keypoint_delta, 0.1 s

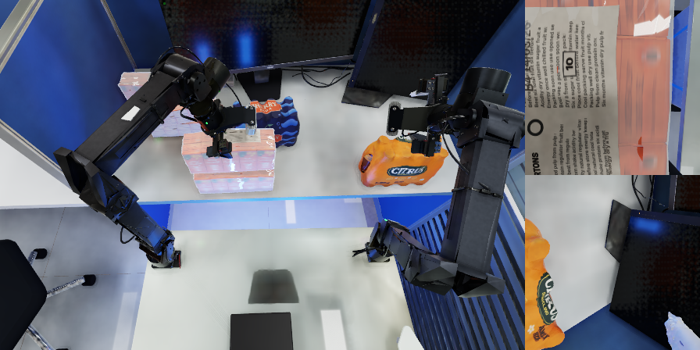R 369 519 443, -2 72 70, -3 -70 72, 88. L -81 608 417, 32 95 -1, 5 -2 -100, 69. Camera 828, 1 88 47, 100 -1 0

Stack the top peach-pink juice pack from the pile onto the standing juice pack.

R500500500500500500500501500 L503512500499500517501501479
